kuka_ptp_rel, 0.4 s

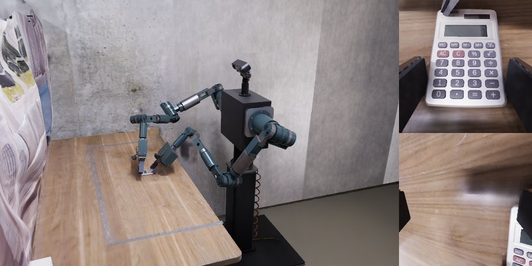R joints -22 96 44 -49 57 78 46, 648 54 43, 18 49 -85, -6 -86 -51, 80. L joints -115 -111 158 -90 26 100 -61, 571 5 17, 70 -2 -71, -3 -100 0, 56. Torso joints 0. Base. Camera 851 1754 867, -28 -90 -34, -96 30 0

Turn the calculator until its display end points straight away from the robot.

L: PTP_REL {A1 -0.41, A2 -2.03, A3 0.04, A4 3.07, A5 1.25, A6 1.17, A7 -2.69}
L: GRIP(50.2)
